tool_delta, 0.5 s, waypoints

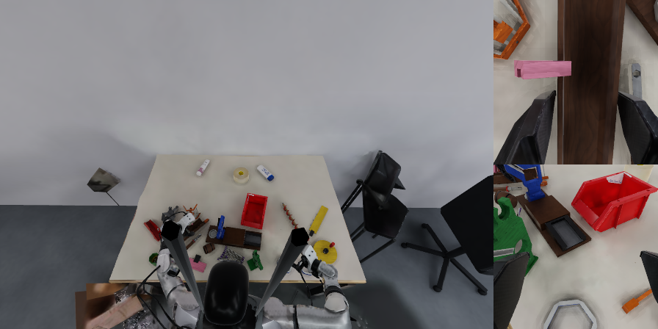R 199 899 289, -70 32 63, 67 0 74, 81. L -284 1028 430, 35 89 29, 67 -2 -74, 47. Camera 1061, 1 76 65, 100 -1 0

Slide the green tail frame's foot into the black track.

R501500501500500500501 L502499499501499501453
